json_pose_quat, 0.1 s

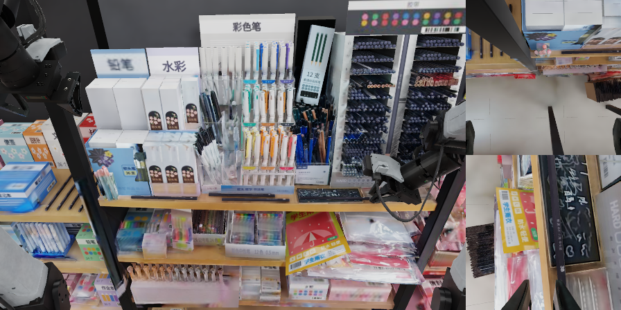R 357 -304 40, 27 52 -81, 96 -9 27, 18. L 272 357 315, 44 1 -90, -1 -100 -1, 98. Camera -251 -6 570, 83 5 -56, 5 -100 -3
{"right": {"position": [0.357, -0.304, 0.040], "rotation": [0.096, -0.676, -0.668, -0.295], "gripper": 0.018}, "left": {"position": [0.272, 0.357, 0.315], "rotation": [0.006, -0.974, 0.006, -0.228], "gripper": 0.098}}

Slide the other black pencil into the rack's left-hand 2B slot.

{"right": {"position": [0.370, -0.305, 0.053], "rotation": [0.083, -0.663, -0.671, -0.321]}}
